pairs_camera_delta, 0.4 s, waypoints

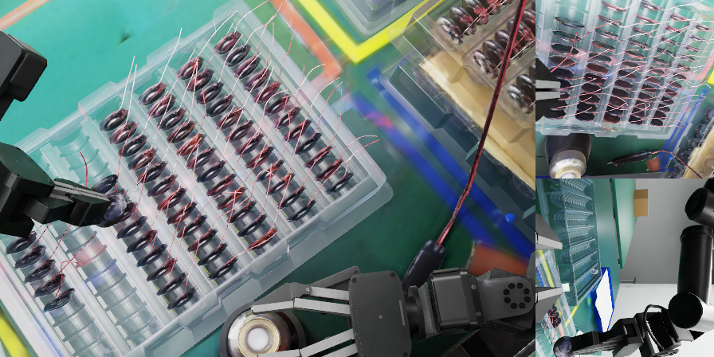R 1 139 695, -99 12 1, -12 -96 26, 36. L -176 28 762, 60 20 78, 63 47 -61, 3. Camera 884, 0 -26 -97

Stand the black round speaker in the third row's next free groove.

R: position x=+0 y=+0 z=+0 rotation rx=+0.0 ry=+0.0 rz=+0.1 grip=+1 | L: position x=-29 y=-44 z=+46 rotation rx=+12.0 ry=-17.8 rz=+14.3 grip=-3
